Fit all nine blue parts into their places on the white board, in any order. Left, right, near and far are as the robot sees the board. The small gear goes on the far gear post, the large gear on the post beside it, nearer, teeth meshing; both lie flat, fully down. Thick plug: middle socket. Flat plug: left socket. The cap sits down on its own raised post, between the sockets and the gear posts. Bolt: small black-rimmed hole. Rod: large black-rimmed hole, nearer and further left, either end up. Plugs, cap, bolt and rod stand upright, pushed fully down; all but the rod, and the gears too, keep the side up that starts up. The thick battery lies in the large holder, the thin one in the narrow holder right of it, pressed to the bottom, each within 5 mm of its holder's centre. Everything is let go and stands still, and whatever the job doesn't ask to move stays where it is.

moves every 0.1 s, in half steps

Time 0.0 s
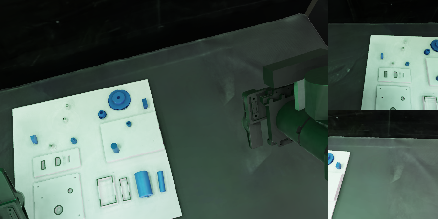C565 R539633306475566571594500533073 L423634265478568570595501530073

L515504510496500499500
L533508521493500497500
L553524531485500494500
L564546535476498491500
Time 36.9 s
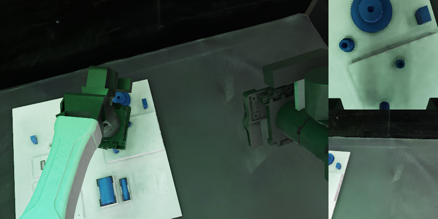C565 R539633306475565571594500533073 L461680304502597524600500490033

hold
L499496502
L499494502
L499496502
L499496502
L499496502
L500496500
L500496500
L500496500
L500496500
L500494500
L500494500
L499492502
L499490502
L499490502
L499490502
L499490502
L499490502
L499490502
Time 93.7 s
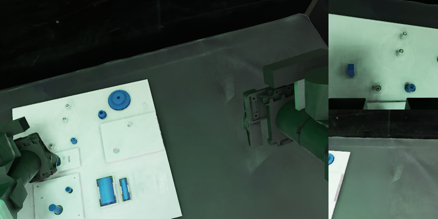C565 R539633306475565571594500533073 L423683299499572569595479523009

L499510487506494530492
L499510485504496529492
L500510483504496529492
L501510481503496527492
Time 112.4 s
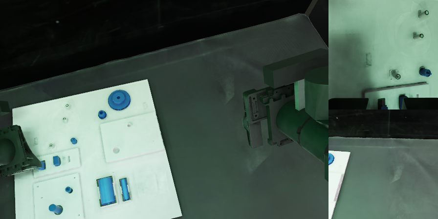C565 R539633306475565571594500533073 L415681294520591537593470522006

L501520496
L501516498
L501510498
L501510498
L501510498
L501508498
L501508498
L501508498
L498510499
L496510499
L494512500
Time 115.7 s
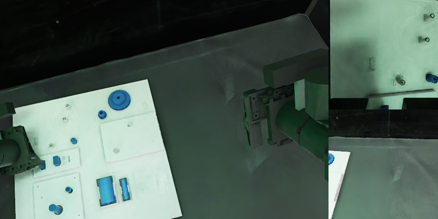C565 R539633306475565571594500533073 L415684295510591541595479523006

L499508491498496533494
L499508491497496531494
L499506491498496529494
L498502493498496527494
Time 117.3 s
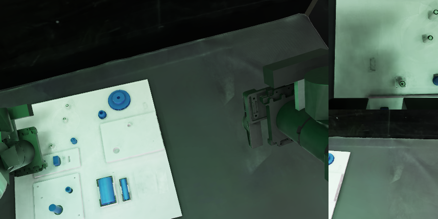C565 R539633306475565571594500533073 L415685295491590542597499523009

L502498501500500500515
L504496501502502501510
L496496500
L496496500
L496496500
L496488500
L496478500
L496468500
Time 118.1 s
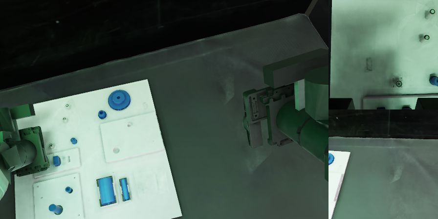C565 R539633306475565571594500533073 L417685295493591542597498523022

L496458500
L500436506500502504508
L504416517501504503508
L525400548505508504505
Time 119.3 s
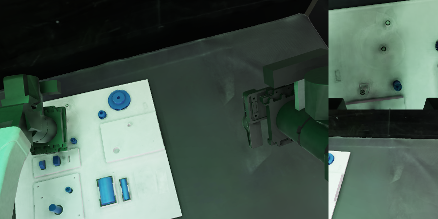C565 R539633306475565571594500533073 L428678302496595530599500513030

L522476521510500502500
L522480521510500502500
L521486519508500501500
L523490513
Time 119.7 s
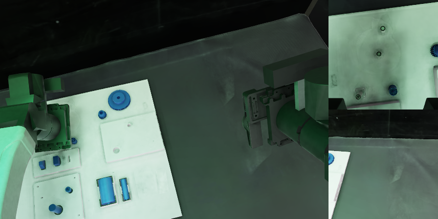C565 R539633306475565571594500533073 L430678305495594533599501513030

L520490510
L517488506
L515486506
L513484505
L513484505
L513484505
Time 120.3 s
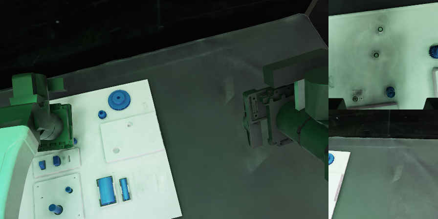C565 R539633306475565571594500533073 L431679305495594533599501513030

L511484504
L507484503
L503484503
L499486502
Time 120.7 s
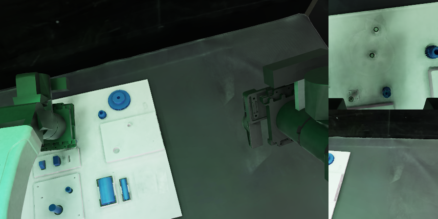C565 R539633306475565571594500533073 L432679305495594533599500513030

L499486502
L499486502
L499486502
L499486502
L499486502
L499486502
L499488502
L499488502
L499492502
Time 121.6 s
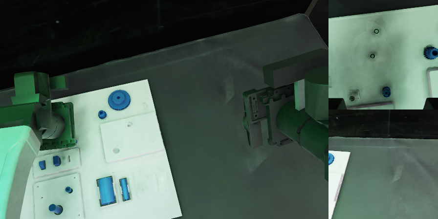C565 R539633306475565571594500533073 L432678306495594534599500513030

hold
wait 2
L501514509
L503524516
L503530520
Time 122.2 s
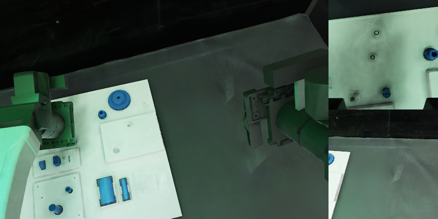C565 R539633306475565571594500533073 L432677306495594535599501513030

L504536523
L502544522
L500552522
L501560515492500499500
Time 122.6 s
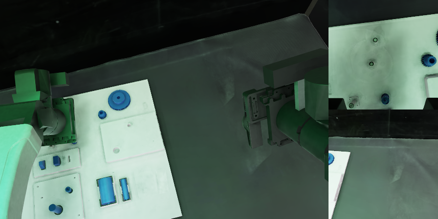C565 R539633306475565571594500533073 L432678309495593537599501513030

L501558515492500499500
L501554515494500500500
L500552517
L501548513
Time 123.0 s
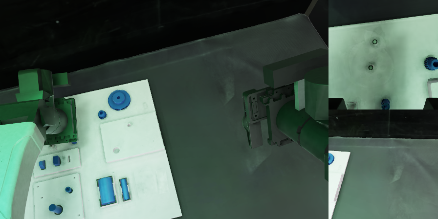C565 R539633306475565571594500533073 L432680310495593536599501513030

L502546511
L502542507494500498500
L502542507494500498500
L502542507494500498500
L502542507494500498500
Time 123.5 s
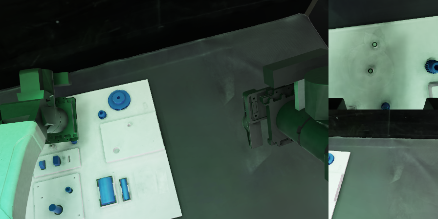C565 R539633306475565571594500533073 L432682311495593536599501513030

L502538501493500497500
L503524499
L501506503
L501494503
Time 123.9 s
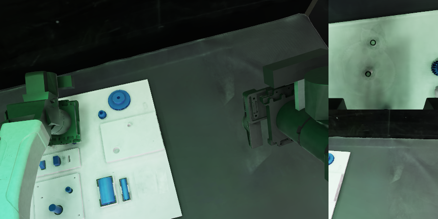C565 R539633306475565571594500533073 L432686311495594534599501513030

L500494500
L500500496
L500500496
L501500496
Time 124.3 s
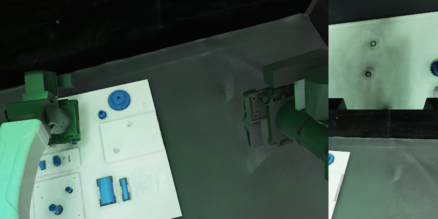C565 R539633306475565571594500533073 L432686311495594534599501513030

hold
hold
L501500498500500500470
L501500498500500500470
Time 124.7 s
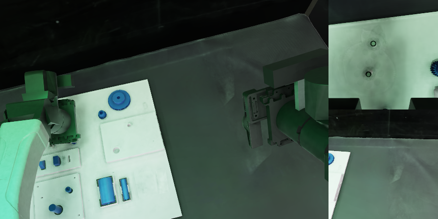C565 R539633306475565571594500533073 L432686311495594534599501513012

L501500498500500500485
L501500498500500500491
L501500498500500500491
L501500498500500500491
L501492498
L501486498
L501476498
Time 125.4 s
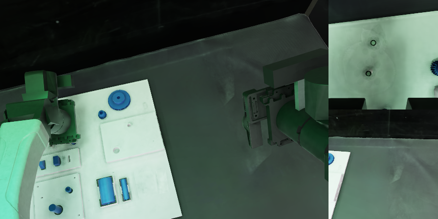C565 R539633306475565571594500533073 L432686311495594533599501513010

L500466500
L492458503506498502491
L486452510514496503491
L471448502518490504491
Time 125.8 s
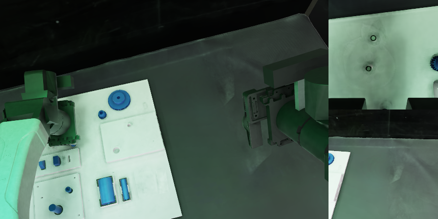C565 R539633306475565571594500533073 L432685310495595532599501513010

L460440493524486505491
L454438485524484505491
L447444482522484504491
L453456484516486504491
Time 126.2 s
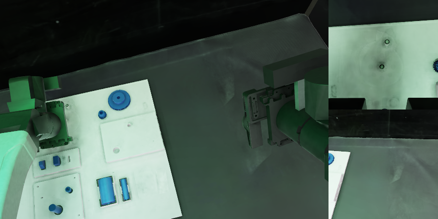C565 R539633306475565571594500533073 L428680309492591541598500519010

L460470483511488504491
L467476485509492504491
L471476487507494503491
L469476492507494503491
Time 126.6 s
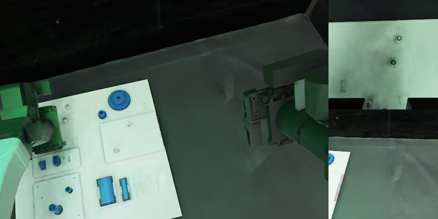C565 R539633306475565571594500533073 L425681307491590542598500522010

L471476498509496504491
L475476497507498503491
L478476496507498505491
L475476497507498505491
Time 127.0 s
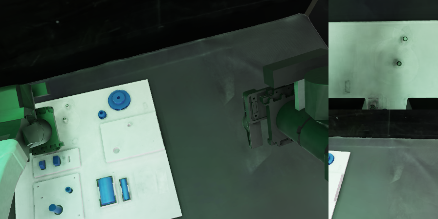C565 R539633306475565571594500533073 L424681306490590543597500523010

L477476498507498505491
L477474498505498504491
L480474497505500504491
L481474499506500502491
L482474497506500502491
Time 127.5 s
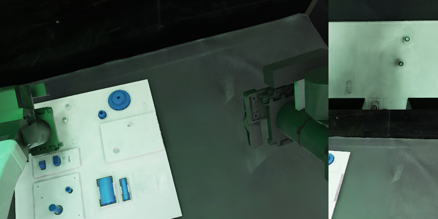C565 R539633306475565571594500533073 L423682306490590543597500523010

L481474499505500504491
L485474499505500504491
L491478501505500504491
L497486501
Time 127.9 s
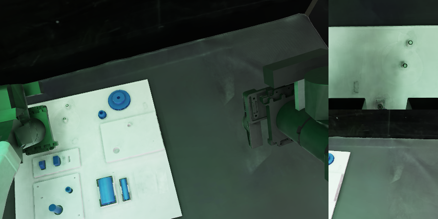C565 R539633306475565571594500533073 L421678306489588545597501523010

hold
L501506498
L501508498
L501508498
L501506498
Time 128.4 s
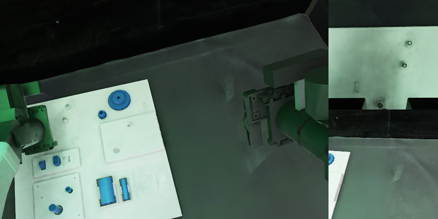C565 R539633306475565571594500533073 L421678306489588545597501523010

L500504500
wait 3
L497504501
L496508500
L493512502
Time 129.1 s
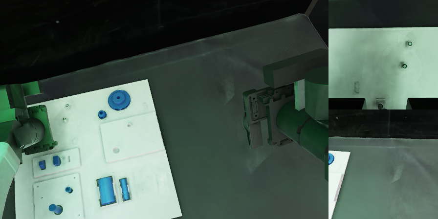C565 R539633306475565571594500533073 L421678307488588546597501523010

L492516499
L493520497
L493524495
L495524496
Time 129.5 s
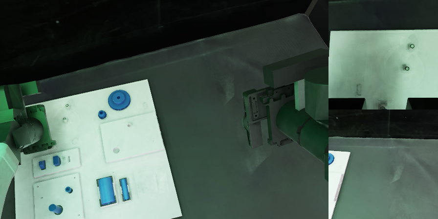C565 R539633306475565571594500533073 L420678307488587547597501524010

L498524495
L498522495
L500522496
L500522496
L500522496
L500522496
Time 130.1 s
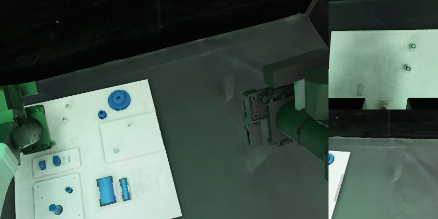C565 R539633306475565571594500533073 L419678307487587547597501524010

L500520496
L501520496
L501516496
L501508498
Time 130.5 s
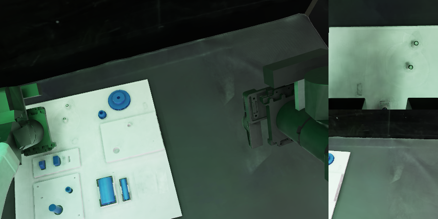C565 R539633306475565571594500533073 L419681307488588545597501524010

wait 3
L500504500
L501512498498500499491
L501510498
L501512498
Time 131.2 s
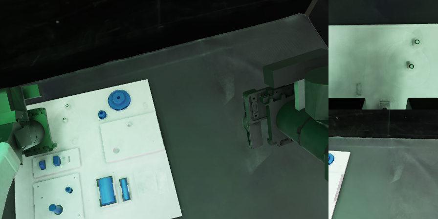C565 R539633306475565571594500533073 L419682306488589545597501524010

L501512498
L501512498498500499491
L501514496
L501514496
L501514498
L500514500
L499514502
L499516504500500500491
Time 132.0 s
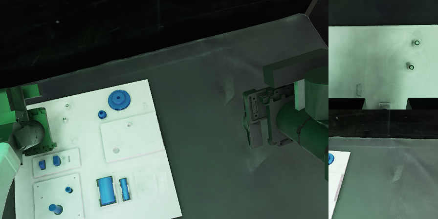C565 R539633306475565571594500533073 L419682307488588546597501524010

L498516506
L500516504
L500510500
L500510500
L500510500
L500510500
L500510500
L500510500
L500510500
L500510500494500498491
L500510500493500497491
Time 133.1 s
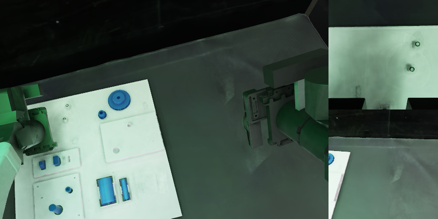C565 R539633306475565571594500533073 L419682307488588545597501524010

L500508500489500496491
L500508500487500495491
L500508500485500494491
L500506500485500494491
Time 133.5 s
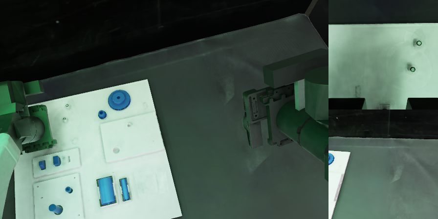C565 R539633306475565571594500533073 L419683308490591539597501524010

L500506500489500496491
L500506500494500498491
L500506500
L500506500
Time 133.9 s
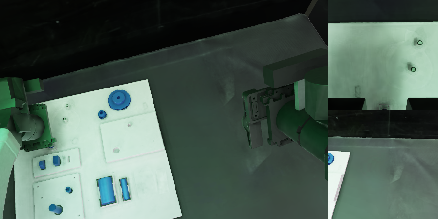C565 R539633306475565571594500533073 L419683308490593537597501523010

L500506500
L500506500
L501506498
L501506498
L500502500500500500507
L500498500
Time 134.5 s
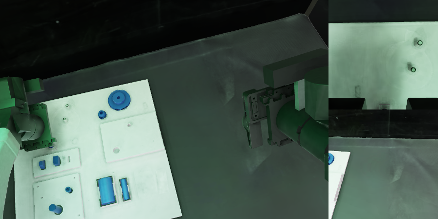C565 R539633306475565571594500533073 L419683308490593537597501523010

L500498500500500500515
L500498500500500500515
L499496502502500501509
L499482504
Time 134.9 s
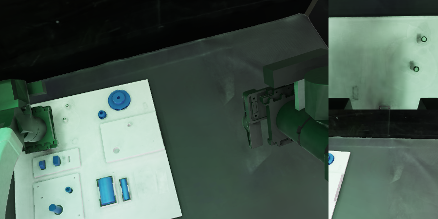C565 R539633306475565571594500533073 L419686307491594534597501523024

L499474504
L499476504
L499476504
L499468504
L499458504
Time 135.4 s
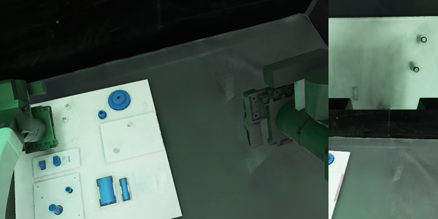C565 R539633306475565571594500533073 L419686307491593534597501523024

L499450504
L498442506
L509424522514504503508
L519408535522506504508
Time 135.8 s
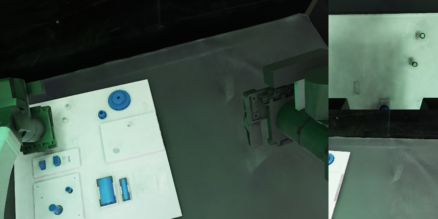C565 R539633306475565571594500533073 L419683306491594533597501523030

L544410547532514506505
L564420556538518506500
L572440546531520503500
L587474531523522500500
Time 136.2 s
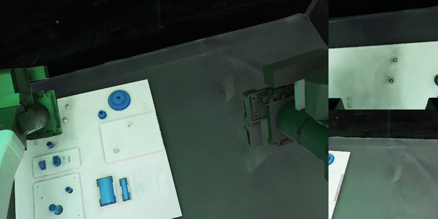C565 R539633306475565571594500533073 L425672315490585552599501517032

L589498529525524501500
L575502517519520501500
L575502511515518499500
L569494515518516498500
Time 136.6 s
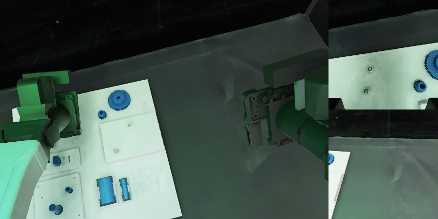C565 R539633306475565571594500533073 L434676319493579561600501509032

L565492516518516498500
L562492513515514499500
L553490507511512500500
L545492504507510498500
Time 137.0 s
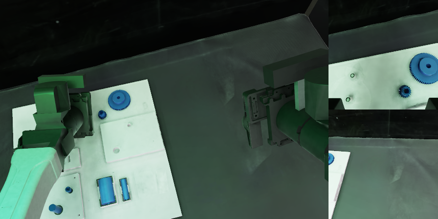C565 R539633306475565571594500533073 L441678321496574567600502504032

L539490504505508498500
L535488505507506498500
L537492503505506498500
L538494501503506499500
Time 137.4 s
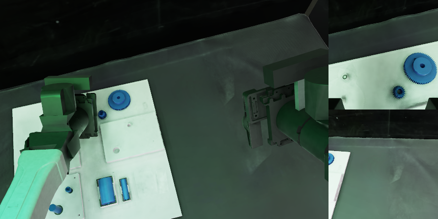C565 R539633306475565571594500533073 L444679321497573568600502502032

L537494503504504500500
L532494506
L525494501
L520492499
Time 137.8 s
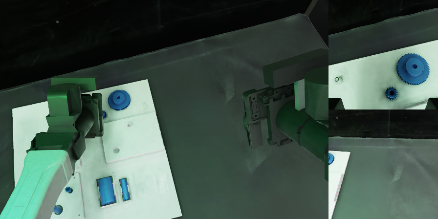C565 R539633306475565571594500533073 L446679322499572569600502500032

L517492500
L517492500
L517492500
L515492501
L509492499
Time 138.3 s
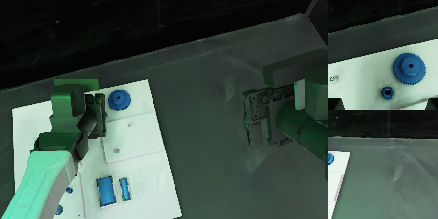C565 R539633306475565571594500533073 L448679322499573569600501500032

L502490501
L499490502
L499494502
hold
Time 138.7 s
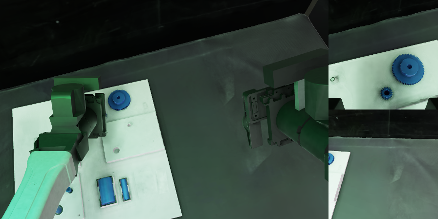C565 R539633306475565571594500533073 L448678322499572569600501500032

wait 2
L503506514
L505514526
L507518533
L506524536
L503544531
